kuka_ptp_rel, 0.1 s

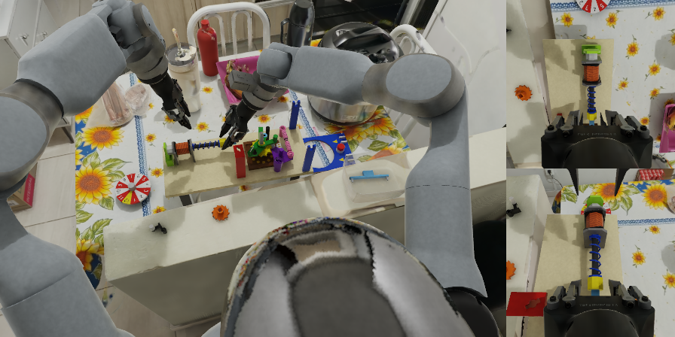R joints -137 -72 77 66 77 -15 -52, 594 -9 226, 2 51 -86, 100 -5 -1, 44. L joints 124 74 -68 -59 110 -16 -72, 599 73 339, -2 -26 -97, 100 -8 0, 41. Camera 4 48 1019, 51 -13 -85, -25 -97 0

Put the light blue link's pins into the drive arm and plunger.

R: PTP_REL {A1 0.38, A2 0.20, A3 -0.03, A4 0.05, A5 -0.02, A6 -0.05, A7 -0.39}
R: GRIP(44.5)
L: GRIP(42.1)
